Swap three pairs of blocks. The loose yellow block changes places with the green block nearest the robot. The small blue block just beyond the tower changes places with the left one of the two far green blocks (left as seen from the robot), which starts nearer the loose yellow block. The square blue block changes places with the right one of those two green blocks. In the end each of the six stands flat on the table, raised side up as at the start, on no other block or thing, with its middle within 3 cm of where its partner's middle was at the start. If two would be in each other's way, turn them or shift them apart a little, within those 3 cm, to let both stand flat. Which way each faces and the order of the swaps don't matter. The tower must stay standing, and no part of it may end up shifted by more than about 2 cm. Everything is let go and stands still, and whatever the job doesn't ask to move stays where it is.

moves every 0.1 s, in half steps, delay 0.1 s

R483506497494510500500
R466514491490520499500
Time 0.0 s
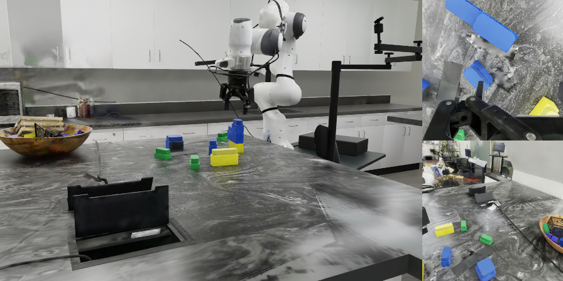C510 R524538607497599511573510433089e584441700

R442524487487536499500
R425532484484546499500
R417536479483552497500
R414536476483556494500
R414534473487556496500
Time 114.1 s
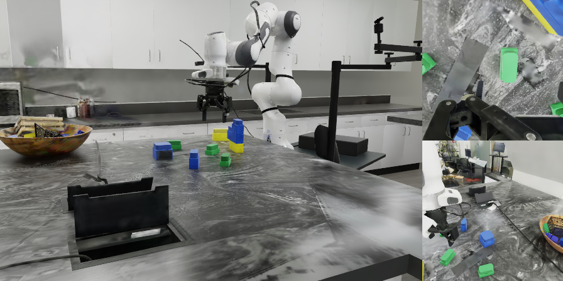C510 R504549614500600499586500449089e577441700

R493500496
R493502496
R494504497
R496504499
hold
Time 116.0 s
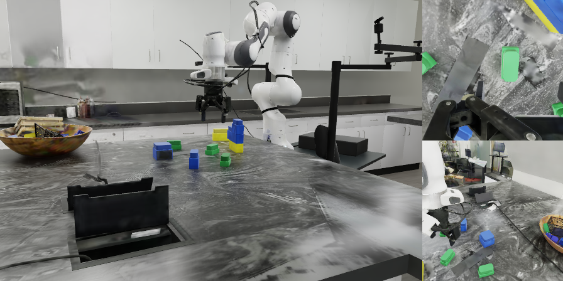C510 R503549613500600500586500449089e576441698

done
